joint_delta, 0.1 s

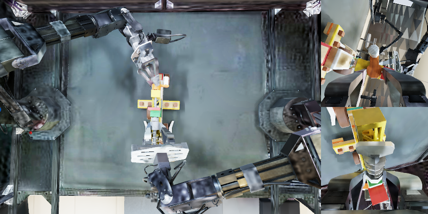R joints 21 27 -18 -43 85 -56, -42 27 177, 65 20 -74, 0 96 27, 25. L joints 41 31 5 -77 94 24, 96 29 164, -87 -47 -14, -2 -26 96, 25. Camera -1 1 700, 4 2 -100, 1 -100 -2

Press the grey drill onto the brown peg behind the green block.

R469499496480506499475 L463501502511503502475
